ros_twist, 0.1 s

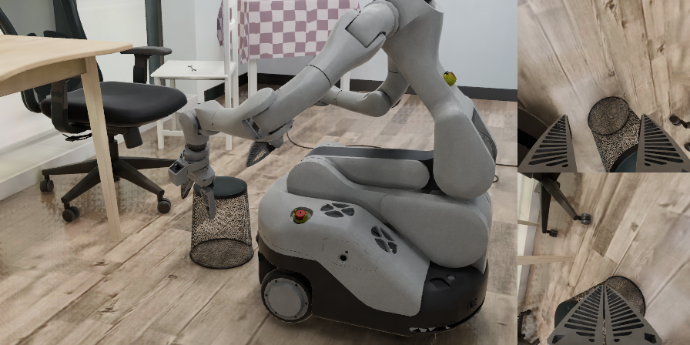R 540 -314 291, 54 27 -79, -68 -41 -61, 0. L 528 124 293, 17 -30 -94, 90 -33 27, 119. Camera -302 1663 1040, 35 -87 -34, -93 -38 0

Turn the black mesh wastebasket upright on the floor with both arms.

right_twist: {linear: {x: 0.062, y: 0.030, z: -0.143}, angular: {x: 0.41, y: 0.17, z: -0.37}}
right_gripper: {position: 0.000}
left_twist: {linear: {x: 0.044, y: -0.127, z: -0.161}, angular: {x: -0.26, y: 0.31, z: 0.56}}
left_gripper: {position: 0.119}
